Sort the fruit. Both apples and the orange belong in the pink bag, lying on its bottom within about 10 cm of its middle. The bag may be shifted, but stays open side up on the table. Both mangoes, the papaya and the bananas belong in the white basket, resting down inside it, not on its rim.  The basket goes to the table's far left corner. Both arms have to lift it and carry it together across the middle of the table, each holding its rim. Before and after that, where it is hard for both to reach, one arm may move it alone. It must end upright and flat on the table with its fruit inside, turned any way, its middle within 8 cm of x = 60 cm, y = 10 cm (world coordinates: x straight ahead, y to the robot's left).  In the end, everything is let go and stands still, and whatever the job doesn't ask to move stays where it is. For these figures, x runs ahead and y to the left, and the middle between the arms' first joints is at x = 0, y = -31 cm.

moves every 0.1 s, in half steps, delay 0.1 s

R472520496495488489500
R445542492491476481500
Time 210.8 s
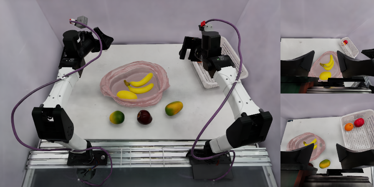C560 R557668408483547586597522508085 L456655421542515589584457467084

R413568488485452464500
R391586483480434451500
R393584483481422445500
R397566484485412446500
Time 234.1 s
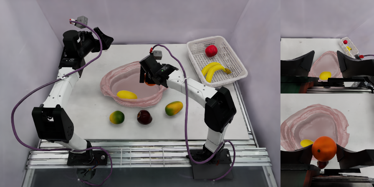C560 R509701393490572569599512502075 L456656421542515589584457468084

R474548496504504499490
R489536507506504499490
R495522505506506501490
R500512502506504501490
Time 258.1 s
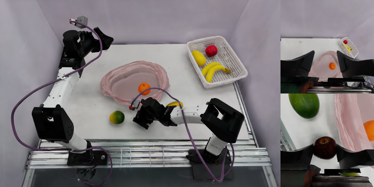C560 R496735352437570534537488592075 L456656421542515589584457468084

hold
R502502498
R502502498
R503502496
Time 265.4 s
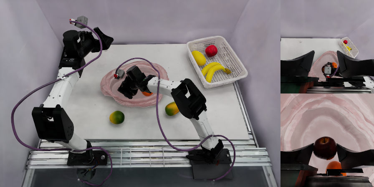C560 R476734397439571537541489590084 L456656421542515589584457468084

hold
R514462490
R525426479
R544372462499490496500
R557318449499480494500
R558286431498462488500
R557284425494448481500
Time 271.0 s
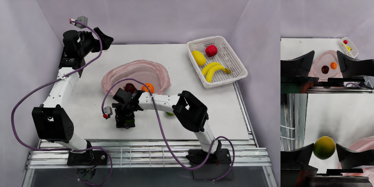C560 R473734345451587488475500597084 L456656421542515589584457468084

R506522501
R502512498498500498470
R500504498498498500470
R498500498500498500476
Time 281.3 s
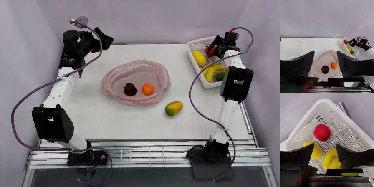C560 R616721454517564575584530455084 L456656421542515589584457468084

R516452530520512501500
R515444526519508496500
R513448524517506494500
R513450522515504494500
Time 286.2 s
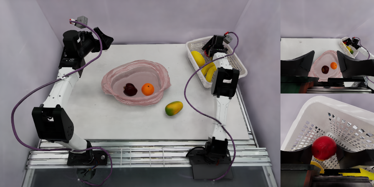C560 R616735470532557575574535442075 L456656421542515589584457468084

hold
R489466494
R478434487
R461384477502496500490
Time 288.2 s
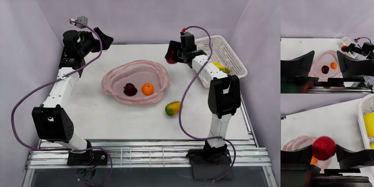C560 R536703428470562573593535509074 L456656421542515589584457468084

R346470412511450506490
R363468421511458506490
R379470427511464506490
R406488449509472505490
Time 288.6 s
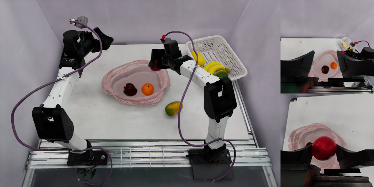C560 R513703417455561565589535529074 L456656421542515589584457468084

R426508466509476505490
R452524485507482505490
R468542498505484505490
R480544501504488503490
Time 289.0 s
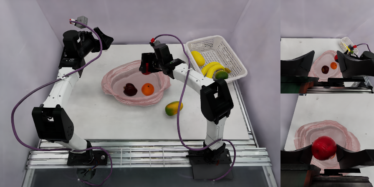C560 R503703413449558564586535537074 L456656421542515589584457468084

R486536496502488502490
R489520492502490502490
R491506493503490505490
R491506493504490503490
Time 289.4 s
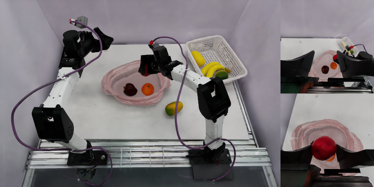C560 R503707414449558563586535538074 L456656421542515589584457468084

R491508491502492502490
R493508491502492502490
R495504493
hold
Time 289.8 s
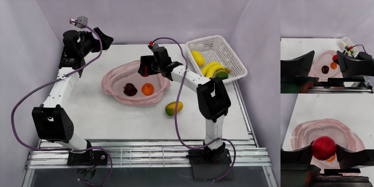C560 R502708413446557562584536540074 L456656421542515589584457468084

R498494500
R500494500
R502496500
R502496500
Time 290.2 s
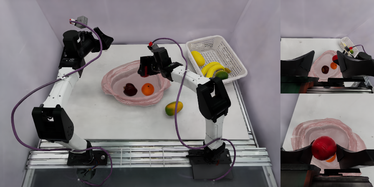C560 R501708413445557561583536542074 L456656421542515589584457468084

R502496500
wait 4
R505526505
R509556509500498500490
R491584519
R472604528
R457612536
R447608535
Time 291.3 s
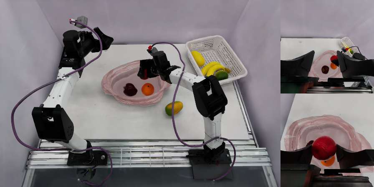C560 R500719415445557560583536542074 L456656421542515589584457468084

R447580535
R442548541507502505490
R457512536511504506490
R473494533509506505490
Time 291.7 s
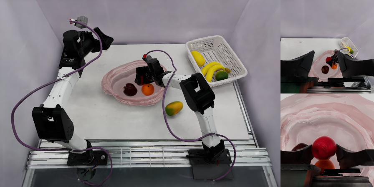C560 R493735417444559558583536544074 L456656421542515589584457468084

R489496521505506505490
R491498519504506503490
R492498517504506503490
R492500517504506503490
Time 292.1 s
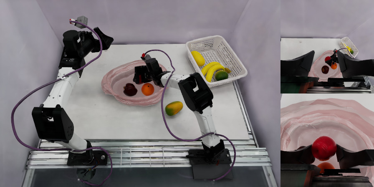C560 R493734418444558559583535544074 L456656421542515589584457468084

R494500513
R495500507
R495502503500502502514
R496502501500500500511
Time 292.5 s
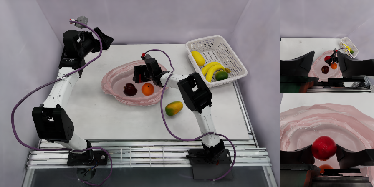C560 R492735420445557561583536542075 L456656421542515589584457468084

R496500501500500500510
hold
R500504498
R503506496
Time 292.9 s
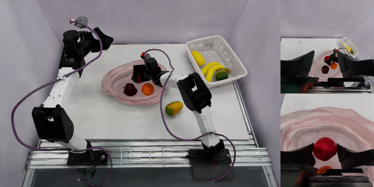C560 R491734420445556562583536542084 L456656421542515589584457468084

R503506496
R503506496
R503506496
R503506496
R503506496
R503506496
R503506496
R503506496
R503506496
R520476487
R537446479
R563402464488508498500
R583352455480516499500
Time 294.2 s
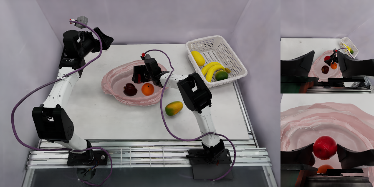C560 R494734417446560559584535541084 L456656421542515589584457468084

R599316455464536499500
R607312452450554497500
R608362420439572490500
R611424378430582482500
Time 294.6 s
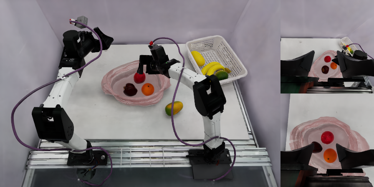C560 R504704415455566560589542520084 L456656421542515589584457468084

R621490335425592472500
R619510322430600464500
R612502317449602459500
R615490320466606453500
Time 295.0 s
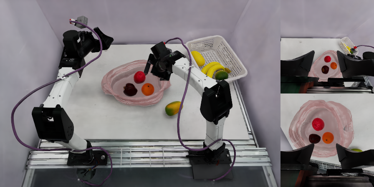C560 R517705393489589545591527469084 L456656421542515589584457468084

R622480329486600452500
R632482334497594447500
R631510364503580448500
R623528398509568451500
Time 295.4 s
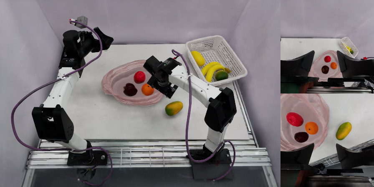C560 R525703372519591537578510438084 L456656421542515589584457468084

R609550444512554457500
R592558478515542464500
R571548500516530472500
R555544510515520476500
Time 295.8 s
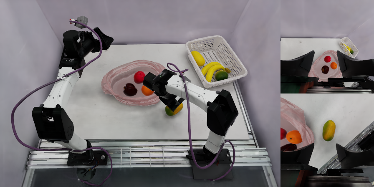C560 R536711363541585532562500421084 L456656421542515589584457468084

R541528510511512481500
R536516505506508483500
R532504502504506486500
R534500499502504486500
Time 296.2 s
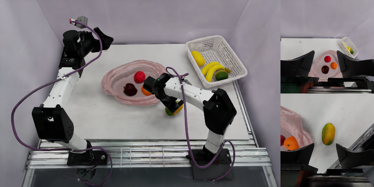C560 R537716364546582534557502418084 L456656421542515589584457468084

R535500497502504486500
R535500495500502486500
R533500494500502486500
R527498494499502490500
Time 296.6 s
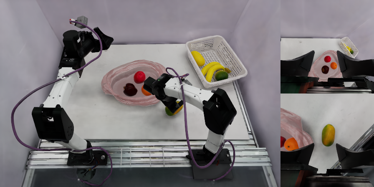C560 R539716364549580534556501417084 L456656421542515589584457468084

R519496494499502492500
R511496493
R505496497
hold
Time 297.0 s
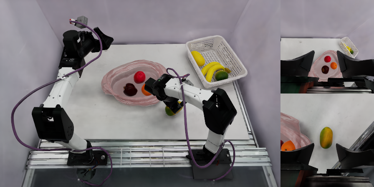C560 R542716364552579534556499417084 L456656421542515589584457468084

hold
R496498499
R496498499
R496498501
R496498501
R496498501
R496498501
R496498501
R496498501
R507520505
R517542508
R528576516
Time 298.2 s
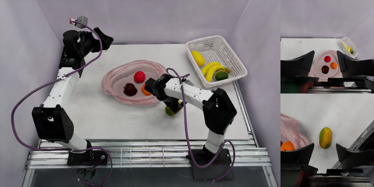C560 R542717364552578533555498417084 L456656421542515589584457468084

R531600522
R522600529503496505500
R512596532505494507500
R500568528505494505500
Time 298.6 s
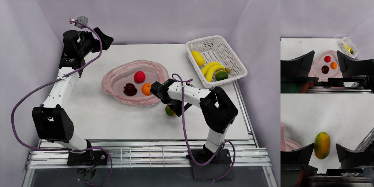C560 R549731365553579531553497416084 L456656421542515589584457468084

R495544522504494503500
R492522517504494503500
R497516510
R501514504
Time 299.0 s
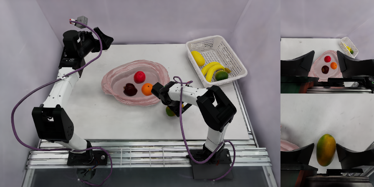C560 R548735367551579533555500416084 L456656421542515589584457468084

R504514501
R504512501
R504510501
R504508501498500498461
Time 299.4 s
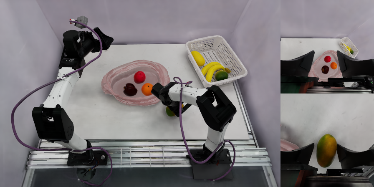C560 R548736367550579534556500417084 L456656421542515589584457468084

R504506501500500498461
R502502500500500498471
R502502500500500500479
R502502500500500500479
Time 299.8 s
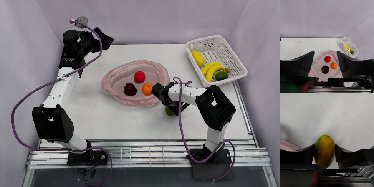C560 R548736368551579534556499417066 L456656421542515589584457468084

R502502500500502500479
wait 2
R497466495
R493430493
R487374492498500502490
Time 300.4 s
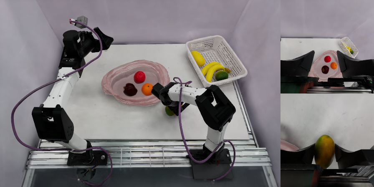C560 R549736367552579533556497417066 L456656421542515589584457468084

R477322493499498506490
R487290506498492512490
R507286507492490515490
R546322531484482514490
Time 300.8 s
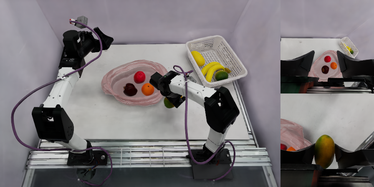C560 R545714372549580536557503418066 L456656421542515589584457468084

R577358555478478515490
R598412582480470515490
R597444600485462518490
R585478617492450517490
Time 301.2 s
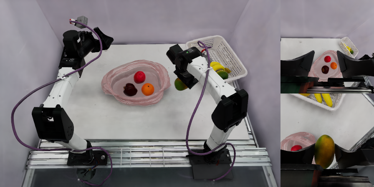C560 R560693384543584534557503418066 L456656421542515589584457468084

R572490637502444518490
R566486654514440518490
R564474666526438516490
R567466675535438509490
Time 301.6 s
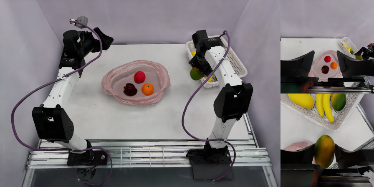C560 R579696401534588534569501427066 L456656421542515589584457468084

R569462677540438501490
R570460681543438494490
R572458683546440488490
R570464679553444481490
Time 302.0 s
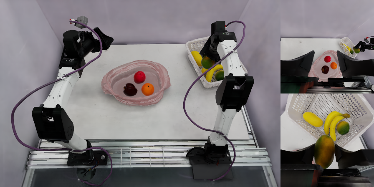C560 R596698424526584548582507443066 L456656421542515589584457468084

R569472673558448476490
R556486655554456475490
R546492650550460474490
R529506631541466477490
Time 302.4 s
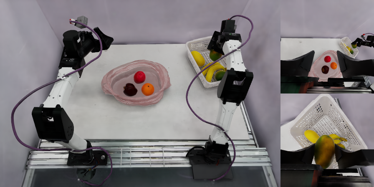C560 R612706445525572564592504460066 L456656421542515589584457468084

R517506613537470481490
R502490591532474488490
R495474578527478492490
R491452563527482496490
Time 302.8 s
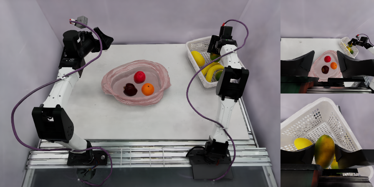C560 R616719454525570568595498468066 L456656421542515589584457468084

R487440553527486498490
R484434542526486500490
R484432540526488502490
R483434538524488501490
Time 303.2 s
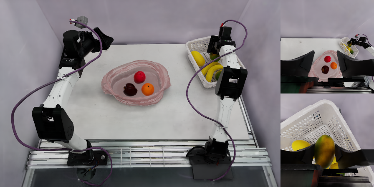C560 R617720456525568569595496469066 L456656421542515589584457468084

R483436536522488501490
R484438532522490501490
R488446527518492500490
R490464515512494502490
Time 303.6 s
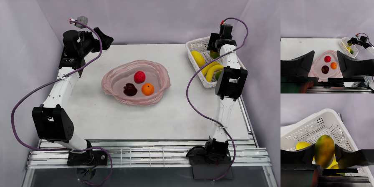C560 R616715460522563575596499473066 L456656421542515589584457468084

R493474505506498501490
R496478501
R498482500
R498484498
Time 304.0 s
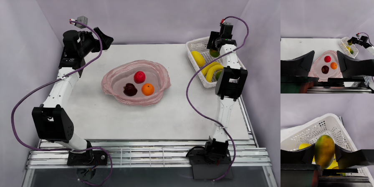C560 R615714461520561576597500474066 L456656421542515589584457468084

R498488498
R497494495
R499494496
R499494496
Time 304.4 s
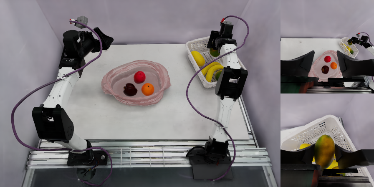C560 R615712461520561577597500474066 L456656421542515589584457468084

R501498496
R499502496
R501508496
R501508496
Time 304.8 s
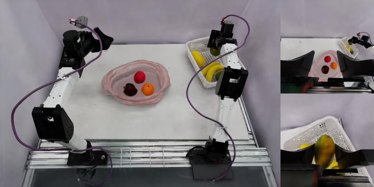C560 R615711461520560577597500474066 L456656421542515589584457468084

R503506496
R500506498
R500506498
R500504498
R502504498
R502504498
R500504498
R501522506498498500490 L515524476494506513500
R504538513498496500490 L529546449486512528500
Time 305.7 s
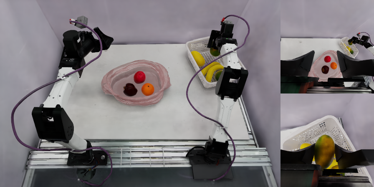C560 R615711461520561577597500474066 L456656421542515589584457468084

R507566521 L547574420477528553500
R508594529 L561592393468540572500
R507618535 L558594387466552584478
R509640536496496501490 L547588391466560588478
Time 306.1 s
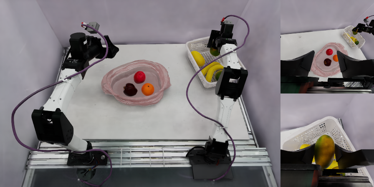C560 R616714463521559578597500474066 L465667410548538579587476458078

R508638531496496501490 L536580398470568589484
R508622527 L529592405468572588500
R507584523 L527608403464578586500
R508558517 L526610401462582584500
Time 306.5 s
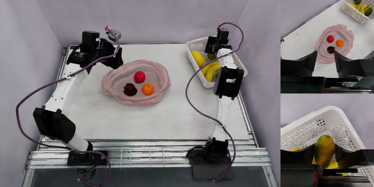C560 R616727465520562576597500474066 L471672400551561561577500436063

R506544513 L524600398465586578500
R507542511 L522590398468590574500
R505546509 L520588396468592568500
R505548507 L520586396467594564500
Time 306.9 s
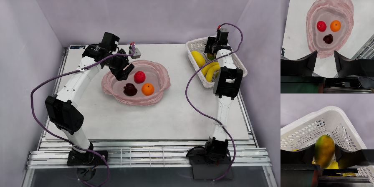C560 R616728466521560577597500474066 L478686388543584531542512410063

R505546505 L515582403470584555500
R504536503 L512574413471574547500
R506516503498496500514 L503562430477558535500
R504506501498498500511 L498556443480544528500
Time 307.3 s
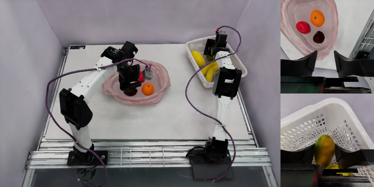C560 R617733467519561577597501475066 L484697377529595507501507400063

R502506498498498500510 L492542458483528520500
R499504496 L486534466484516516500
R496498497 L486526472486510512500
R496498497 L486522472486506510500
